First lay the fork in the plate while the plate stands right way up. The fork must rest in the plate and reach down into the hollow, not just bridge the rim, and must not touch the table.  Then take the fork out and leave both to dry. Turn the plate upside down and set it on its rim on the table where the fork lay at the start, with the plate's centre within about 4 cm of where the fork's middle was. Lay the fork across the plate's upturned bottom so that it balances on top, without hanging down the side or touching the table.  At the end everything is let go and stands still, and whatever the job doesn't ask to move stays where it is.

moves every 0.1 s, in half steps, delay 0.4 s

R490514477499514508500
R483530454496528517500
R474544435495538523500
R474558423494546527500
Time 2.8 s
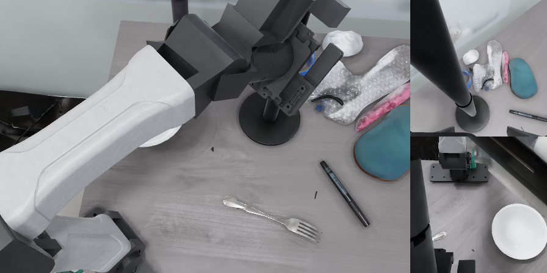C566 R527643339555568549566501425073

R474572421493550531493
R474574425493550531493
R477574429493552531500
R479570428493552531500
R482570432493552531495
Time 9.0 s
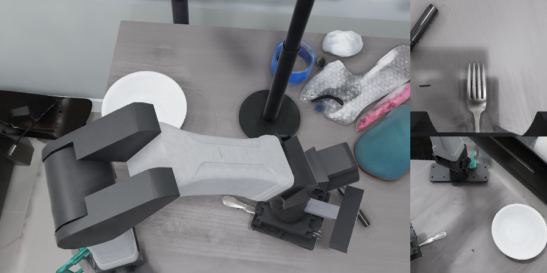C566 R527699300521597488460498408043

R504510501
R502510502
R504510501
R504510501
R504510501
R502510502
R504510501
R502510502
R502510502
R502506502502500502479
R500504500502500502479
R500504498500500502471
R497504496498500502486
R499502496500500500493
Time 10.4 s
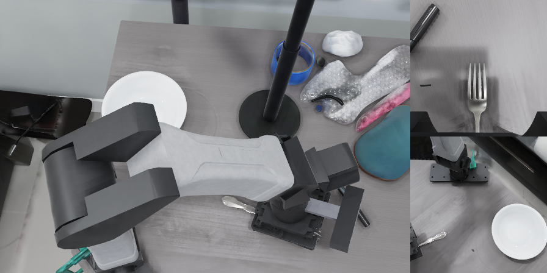C566 R527699300522597489460499408029

R500504498
R498504498
R498504498
R498468498
R496434499500498502496
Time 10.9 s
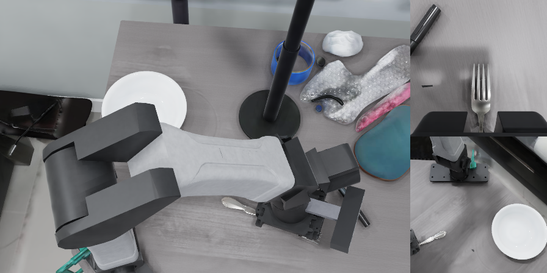C566 R527699300522597490460499408004

R476414518500486500496
R485396545504472487496
R477408562508462485496
R466428568508460489496
R467446560507464491496
R460450559507464493496
R455452562509464495496
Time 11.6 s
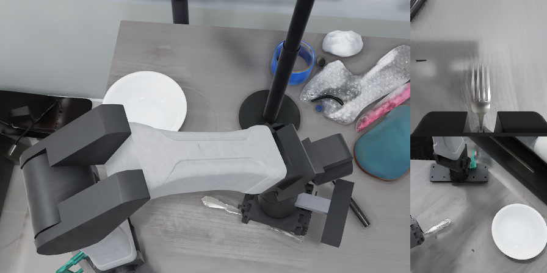C566 R516689303514598489471493404004

R456456557510466497496
R452458558510466497496
R445458561510464498496
R449458560512468498496
R449458564514468498496
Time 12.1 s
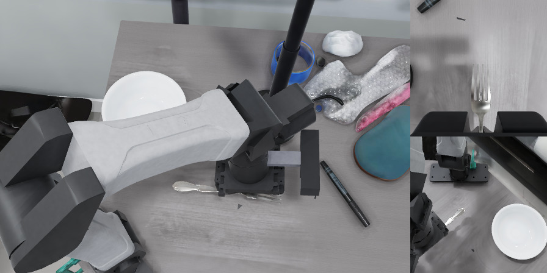C566 R505684311514599490495491401004

R444458569514468500496
R448458569516472500496
R446458569516472500496
R440460570516470502496
R442462568516474502496
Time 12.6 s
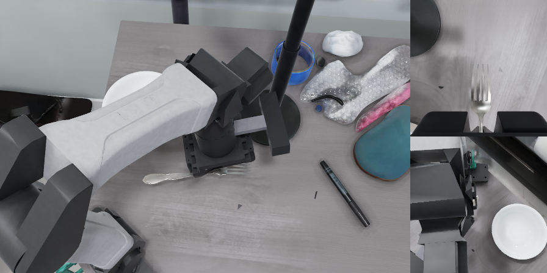C566 R493682317512599491518489402004

R438464568515472506496
R432468569511470506496
R435470565511472508496
R431474565511472508496
R431476563510472511496
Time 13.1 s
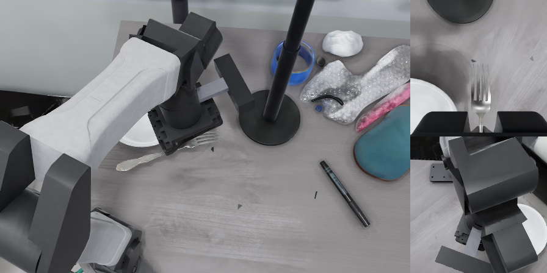C566 R481679326512599496539491408004

R430476561510472511496
R449492550510482515496
R464504540510490515496
R473510533508492515496
R473512524508492515496
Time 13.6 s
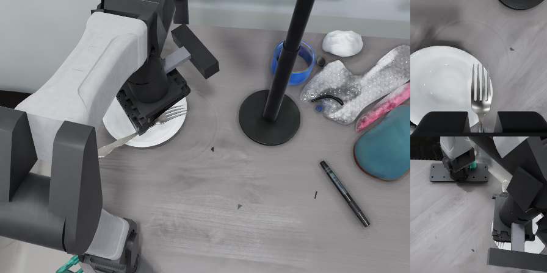C566 R469678335509600497559493419004

R474512516506492513496
R476510512504492514496
R479510511504492512496
R479508511504492512496
R479510511504492512496
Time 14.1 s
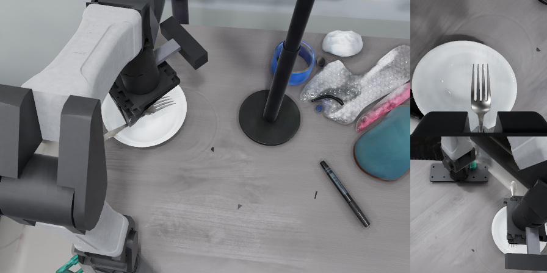C566 R465682339503600500561498421004

R481506511503492510496
R483500511503494510496
R485496508505494507496
R485494510505494505496
R487494510505496505496
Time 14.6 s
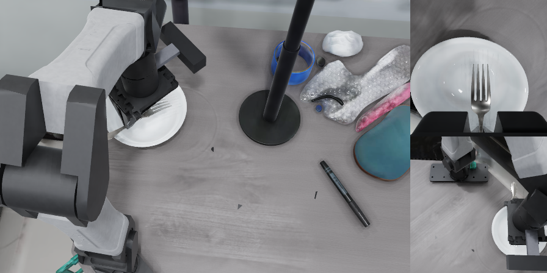C566 R464685340499600499563500422004

R487492510505496505496
R489492510505496505496
R493492509
R495494509
R497494509
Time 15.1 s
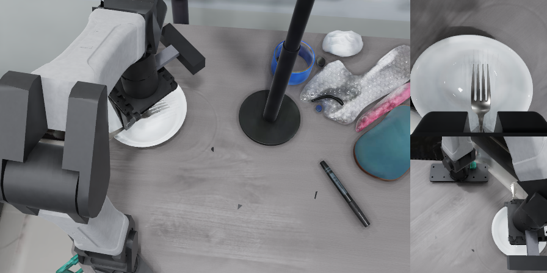C566 R463686340497600499564501423004

R499494508
R499494506
R501494506
R501494506
R503496506
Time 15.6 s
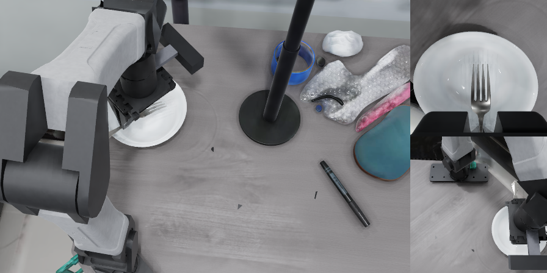C566 R462685340495600500565503424004

R503496504
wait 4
R501514506492500499496
R502530512486500500496
R501536508482500501496
R502536498482502501496
R502520498490502500496
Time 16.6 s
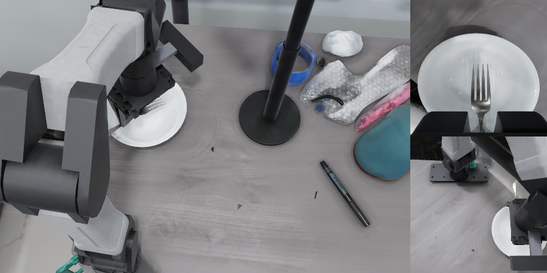C566 R462685341495600501565504424004

R502512500494502499496
R502506498496502499520
R502506498496502499520
R504480497496502499526
R504454497496502499506
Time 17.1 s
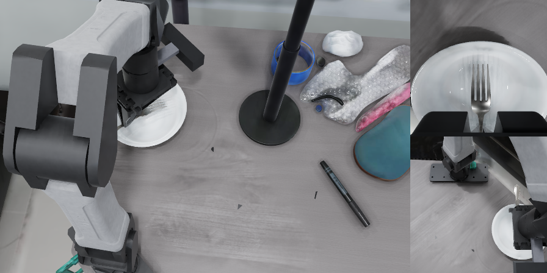C566 R462689343494600494565500424004

R506432501496502499513
R509424505500502498508
R509448505502502498505
R506476501
R505494493
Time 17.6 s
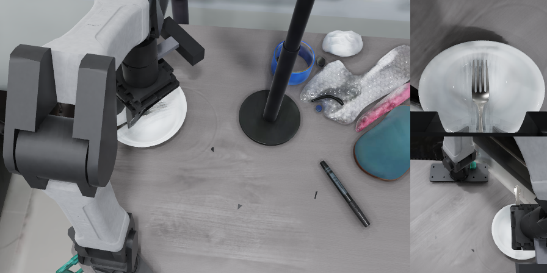C566 R462681343493599491565498424038

R504498489
R504498489
R504498489
R503500493
R503500495
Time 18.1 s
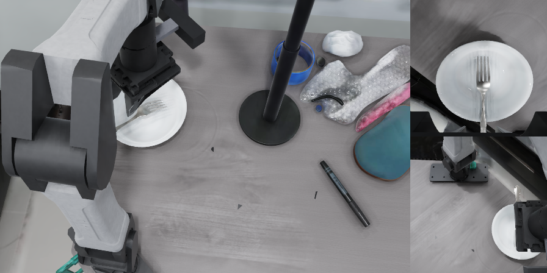C566 R463677345494600494565499424041

R503500495
R503500495
R503500495
R501502496
R502502498
R502504498
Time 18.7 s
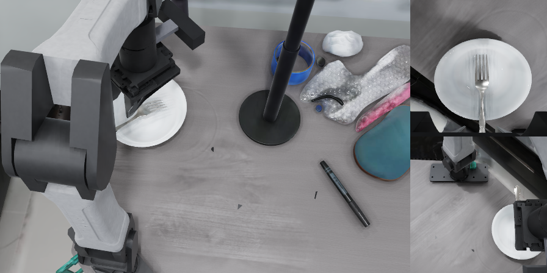C566 R462676344494600493565499424041

R502504498
R502504498
R500502498
R500502498
R499502496
R499526494
R499546492
R498554490500498500500
R499536494
R499528494498498500493
R500528498500498500493
R500532498
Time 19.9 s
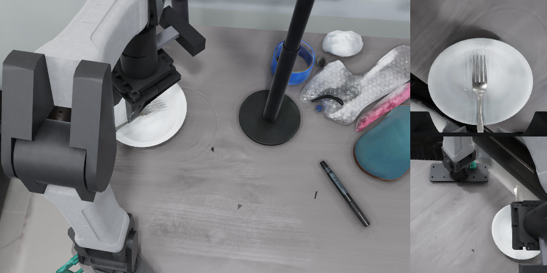C566 R463681343494600493565498424041

R499530496
R499526496
R499526496
R499528496
R499528496
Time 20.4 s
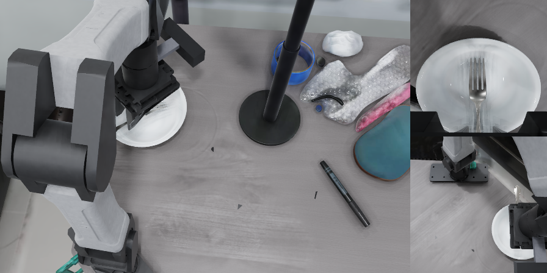C566 R462686342494600493565499424033

R499524496
R500518498
R500516498
R500514498
R500516498
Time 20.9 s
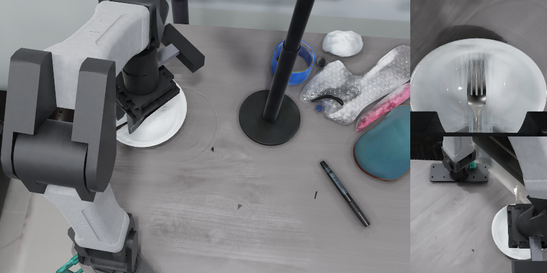C566 R462689341494600494565499424033

R500514500
R500512498
R500508498
hold
hold
hold
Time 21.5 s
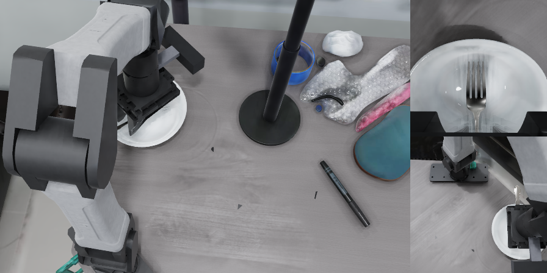C566 R462690341494600492565498424033

hold
hold
R498500500500498500467
R500500500500498500467
R500500500500498500482
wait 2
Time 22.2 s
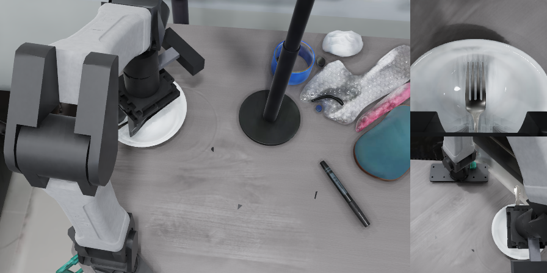C566 R462691341494599492566498425018

hold
R496472499510500488496
R493444497521500479496
R510422486528498469496
R528410482534498469496
R554442468525498476496
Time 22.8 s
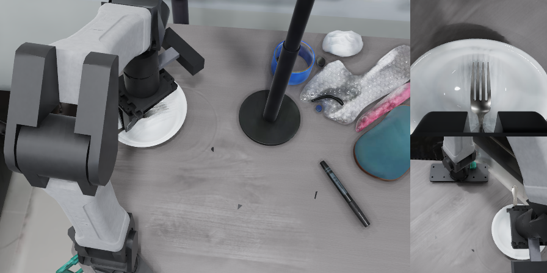C566 R463691341494600492566498425004

R568472457513496482496
R573492450504494489496
R574504452505490491496
R573512459509486493496
R567516459509484493496
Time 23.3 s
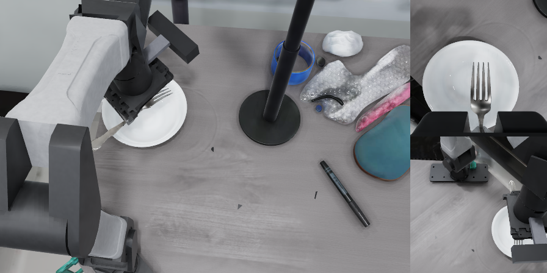C566 R468679337510599510567500426004

R559526461507484495496
R553532464507484495496
R546534469508484497496
R527522478506484501496
R515520490506486501496
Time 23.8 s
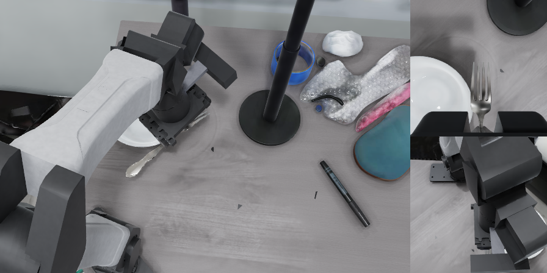C566 R485684328516598512568497427004

R508522499508490501496
R504526497507492503496
R499526494505496505496
R497522496503496506496
R498518498503496506496
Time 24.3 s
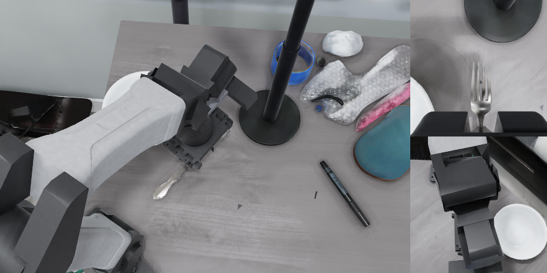C566 R492691323518597515572497431004

R498516500505498503496
R498514500
R498514500
R498512500
R496508503503498504496
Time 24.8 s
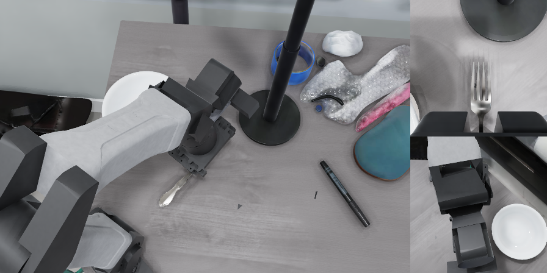C566 R494696322518597515574497432004

R494502503503498506496
R495500505505498503496
R495500505505498503496
R495500505
R495500505
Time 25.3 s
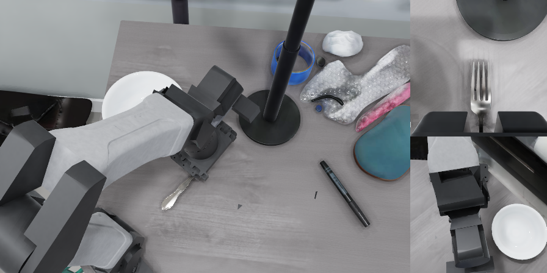C566 R494699321518597515574497433004

R495500505
R495500505
R494500503
R494500503
R494500503
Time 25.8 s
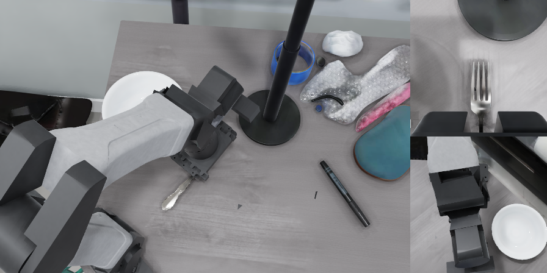C566 R494699321517597515574497433004

R494500503
R494500503
R494500503
R496500503503500504520
R496500503503500504520
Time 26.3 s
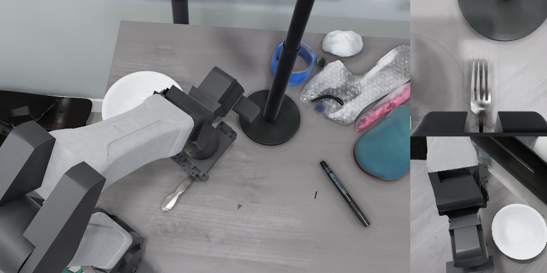C566 R494699321517597516574498433004

R494500503500500502518
R494500503
hold
hold
R488454502495498497506
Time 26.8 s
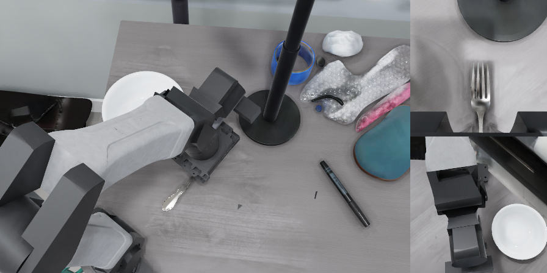C566 R494699322516597518575500433025

R475408508493494493506
R462378532492484477507
R467368562496478460500
R452386560491476453505
R452402554486480450500
R458426555488484451505
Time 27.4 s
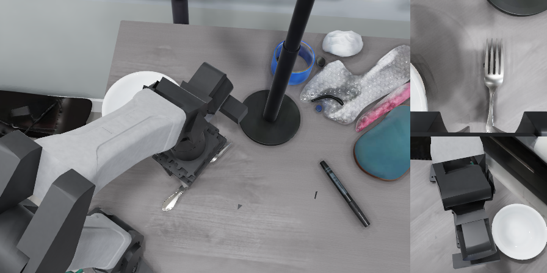C566 R484690321509599511579499439031

R467444560491486453500
R480456554498490458500
R478470556498488460500
R471478563496482460500
R477484560499484466500
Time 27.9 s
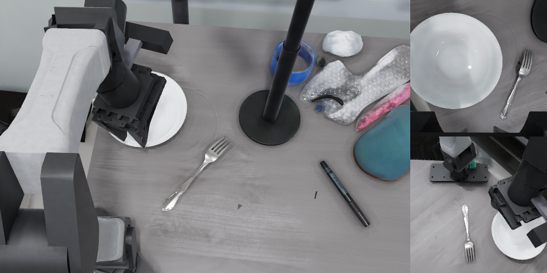C566 R466674329526596501590476463037

R475496562499482468506
R477500562497480468506
R474506567497478468500
R481508560498480472500
R490504554502482475500
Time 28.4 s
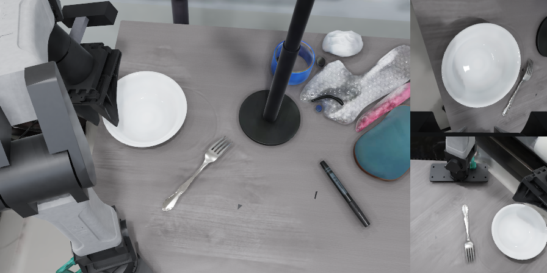C566 R456674336542591495588458478040

R495498549505484479500
R499496545505484481500
R500494542505486483500
R502492538504488485500
R502492538504488485500
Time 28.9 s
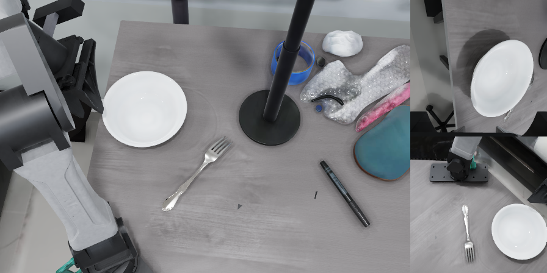C566 R449680343552585494585447492043

R502492538504488485500
R501494536506488485500
R505492534506488487500
R507488531506490487500
R511486531506490489500
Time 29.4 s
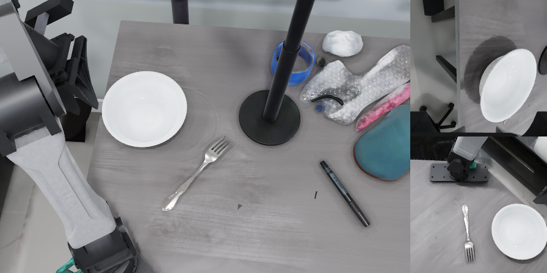C566 R446682346556583494583444496043

R510484529508492489500
R510484529509492491500
R510486527509492491500
R510484527509492491500
R512488523507492491500
